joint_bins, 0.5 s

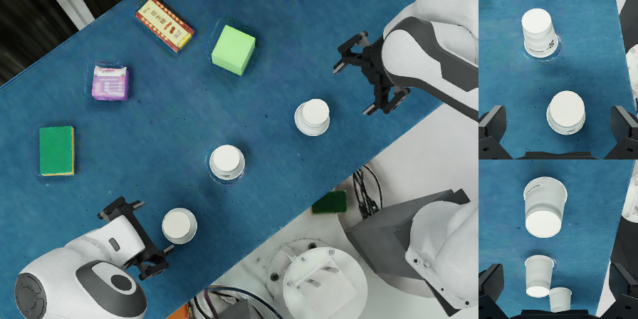R joints 11 -26 -22 -160 27 126 17, 337 -209 201, -3 52 -85, -100 -4 1, 85. L joints -7 -33 24 -165 -24 127 71, 319 231 206, 4 -53 -85, -100 -4 -2, 85. Camera 208 124 1482, 10 -7 -99, -54 -84 0

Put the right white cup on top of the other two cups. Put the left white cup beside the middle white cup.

142 211 101 155 213 80 27 255 88 210 194 144 40 91 239 255
